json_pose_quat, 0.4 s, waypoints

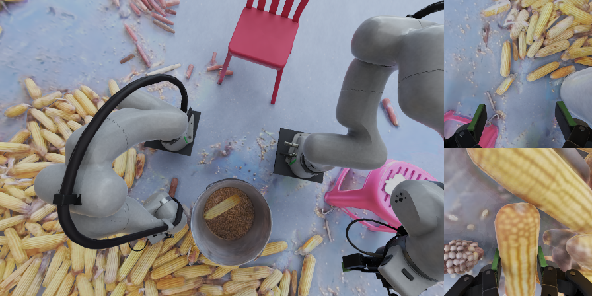R 454 -315 14, 24 3 -97, 97 5 24, 47. L 348 386 503, 45 -1 -89, 0 -100 1, 91. Camera 212 -40 1145, -20 -4 -98, -21 98 0
{"right": {"position": [0.454, -0.315, 0.014], "rotation": [0.077, 0.681, 0.722, 0.093], "gripper": 0.047}, "left": {"position": [0.348, 0.386, 0.503], "rotation": [0.007, 0.972, 0.002, 0.233], "gripper": 0.091}}

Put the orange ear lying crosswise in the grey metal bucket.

{"right": {"position": [0.445, -0.317, 0.072], "rotation": [0.015, 0.682, 0.731, 0.027], "gripper": 0.007}}
